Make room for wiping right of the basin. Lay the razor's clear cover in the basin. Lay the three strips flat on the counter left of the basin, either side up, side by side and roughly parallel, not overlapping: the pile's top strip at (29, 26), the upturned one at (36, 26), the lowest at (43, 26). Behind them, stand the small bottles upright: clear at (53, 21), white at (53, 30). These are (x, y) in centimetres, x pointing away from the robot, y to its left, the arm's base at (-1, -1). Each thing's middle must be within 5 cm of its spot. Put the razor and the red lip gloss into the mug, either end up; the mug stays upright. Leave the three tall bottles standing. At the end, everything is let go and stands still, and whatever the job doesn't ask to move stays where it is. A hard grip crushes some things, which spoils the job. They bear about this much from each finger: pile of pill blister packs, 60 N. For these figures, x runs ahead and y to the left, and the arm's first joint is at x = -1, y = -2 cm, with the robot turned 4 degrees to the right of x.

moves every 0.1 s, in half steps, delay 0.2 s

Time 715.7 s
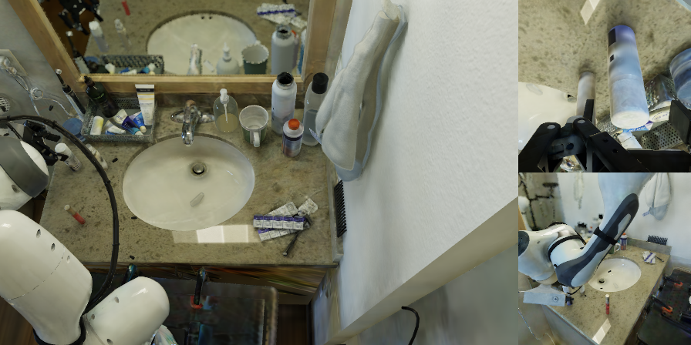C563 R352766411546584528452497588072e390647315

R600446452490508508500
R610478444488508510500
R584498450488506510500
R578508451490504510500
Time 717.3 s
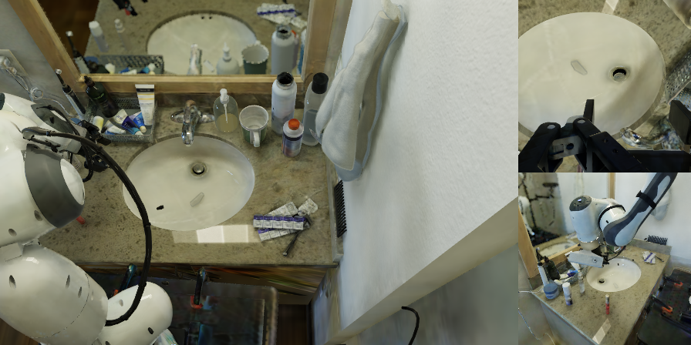C563 R397760397538591517468495595072e413629302

R569506462493504513500
R580510460495506515500
R562508466495504513500
R566506467495504513500
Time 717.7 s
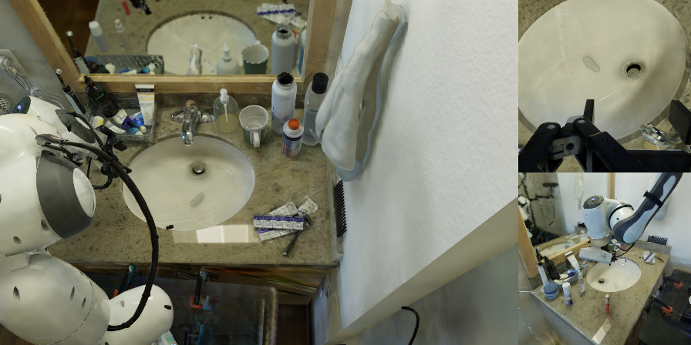C563 R409763393535593514473495596072e418627299

R569506465495504513500
R579508464495506515500
R562506468495504513500
R566506469495504513496
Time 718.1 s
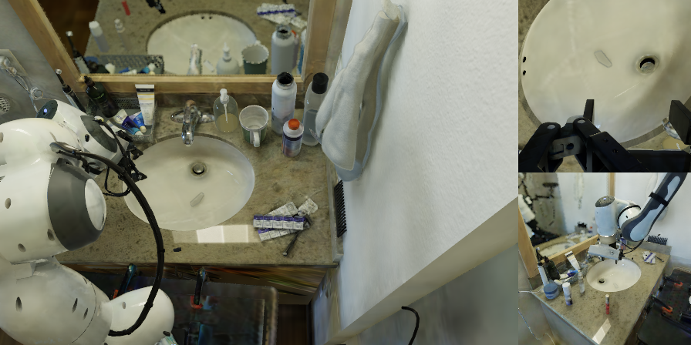C563 R420765389532594512477496597072e422626297

R568506467495504513500
R579508466497506516500
R563504472498504512500
R565504471498504512500
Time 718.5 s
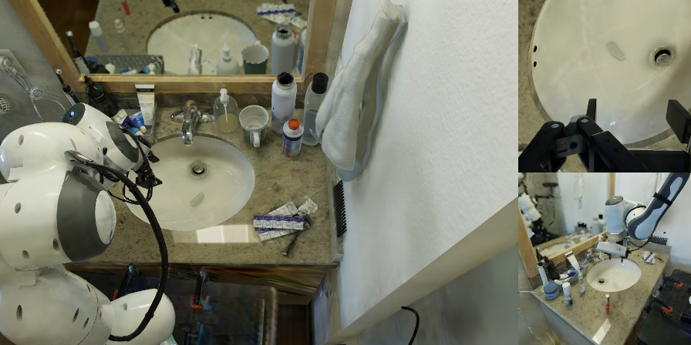C563 R429766386529595510480496598067e425625295

R568506469497504514500
R579508466497506514500
R563504472498504512500
R565504473498504512500
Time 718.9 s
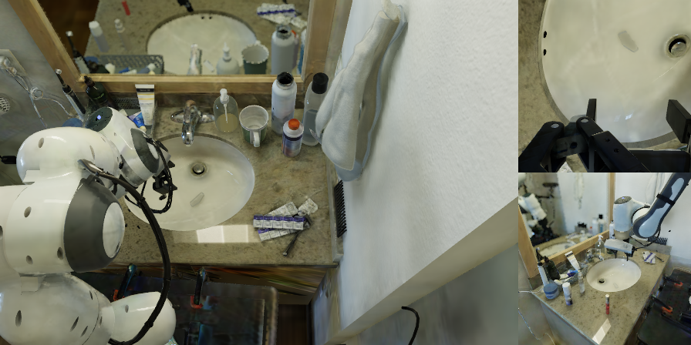C563 R440768382525597508484496599067e429625294

R567506471499504514500
R578508470499506514500
R565504475499504512500
R569506476500504510500
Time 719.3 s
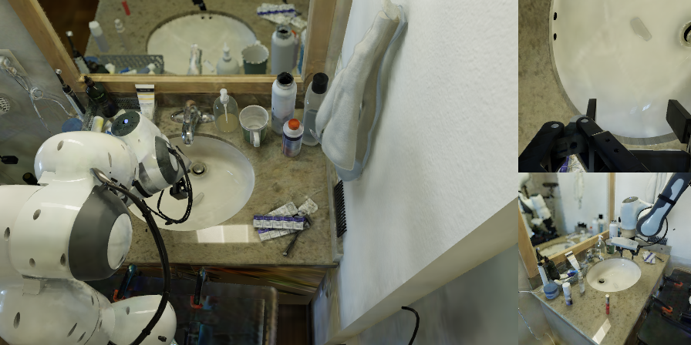C563 R451770379521598506488497599067e431624293

R571508474499504512500
R582510472499506512500
R566508477498504510500
R570512478498504510500
